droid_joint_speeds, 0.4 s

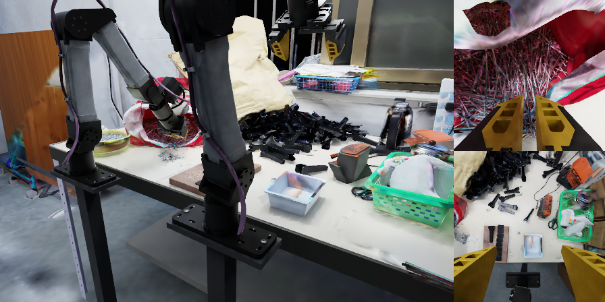R joints -12 76 99 -83 -6 -11, 274 -270 326, 49 0 -87, 1 -100 1, 93. L joints -8 93 35 10 -15 -18, 371 220 42, 67 16 -72, 25 -97 2, 13. Camera -377 -501 337, 78 53 -33, 57 -82 0

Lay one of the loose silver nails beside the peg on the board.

[0.00, 0.00, 0.00, 0.00, 0.00, 0.00, 0.00, 0.00, 0.10, -0.04, 0.08, 0.01, 0.01, 0.87]
